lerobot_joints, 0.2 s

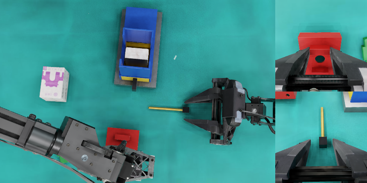R joints 22 19 65 30 -57 -2, -54 -122 14, 8 87 -49, 100 -9 0, 37. L joints -23 28 -2 0 64 74, -174 44 50, 0 1 -100, 10 100 1, 34. Camera -160 -6 800, 19 1 -98, 0 -100 -1
{"right_j1.pos": 22.3, "right_j2.pos": 19.5, "right_j3.pos": 64.6, "right_j4.pos": 29.7, "right_j5.pos": -56.9, "right_j6.pos": -2.3, "right_grip.pos": 53, "left_j1.pos": -22.6, "left_j2.pos": 28.0, "left_j3.pos": -1.6, "left_j4.pos": -0.3, "left_j5.pos": 63.9, "left_j6.pos": 73.5, "left_grip.pos": 48}

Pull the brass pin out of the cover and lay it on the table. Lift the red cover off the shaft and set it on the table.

{"right_j1.pos": 19.2, "right_j2.pos": 5.9, "right_j3.pos": 64.2, "right_j4.pos": 31.2, "right_j5.pos": -42.5, "right_j6.pos": -10.4, "right_grip.pos": 98, "left_j1.pos": -22.9, "left_j2.pos": 29.1, "left_j3.pos": -0.9, "left_j4.pos": -0.2, "left_j5.pos": 62.0, "left_j6.pos": 73.2, "left_grip.pos": 26}
